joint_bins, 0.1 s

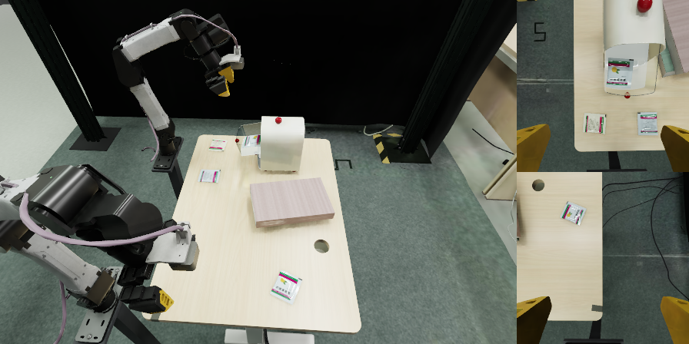R joints -12 76 97 -84 -5 -10, 270 -349 317, 47 0 -88, 0 -100 1, 94. L joints 13 77 97 -83 8 12, 278 351 314, 47 -2 -88, -2 -100 1, 94. Camera 444 -575 836, -5 69 -72, 100 6 0

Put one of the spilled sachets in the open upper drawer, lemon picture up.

136 122 118 133 128 131 255 129 129 128 127 131 126 255
